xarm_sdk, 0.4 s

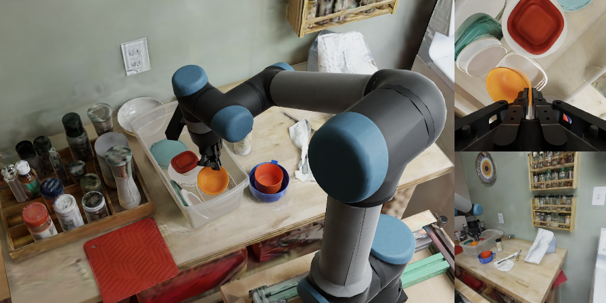R 378 234 131, -7 -17 -98, 78 -62 5, 5. Camera -400 508 1201, 58 -23 -78, -36 -93 0
arm.set_servo_cartesian([378.5, 233.7, 131.5, 177.1, 10.0, 50.9])
arm.set_gripper_position(46)

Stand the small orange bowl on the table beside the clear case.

arm.set_servo_cartesian([384.4, 234.3, 168.7, 187.2, 9.8, 51.7])
arm.set_gripper_position(0)
